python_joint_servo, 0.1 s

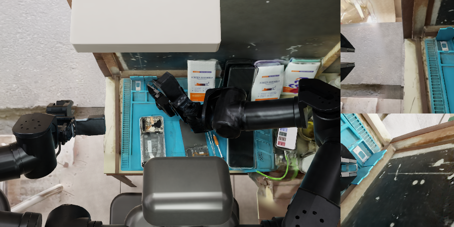R joints -67 -32 108 -108 -81 7 -39, 421 68 39, 58 56 -58, 69 -72 0, 13. L joints -140 80 -169 -153 23 63 -10, 341 311 107, 51 0 -86, -86 0 -51, 16. Camera 57 22 1302, 22 0 -98, 0 -100 0
right.servo_j([-1.166, -0.558, 1.887, -1.887, -1.416, 0.115, -0.681])
right.gripper.move(0.013)
left.servo_j([-2.450, 1.391, -2.945, -2.670, 0.399, 1.108, -0.175])
left.gripper.move(0.016)

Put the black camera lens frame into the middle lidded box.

right.servo_j([-1.168, -0.557, 1.881, -1.890, -1.418, 0.113, -0.682])
right.gripper.move(0.000)
left.gripper.move(0.017)
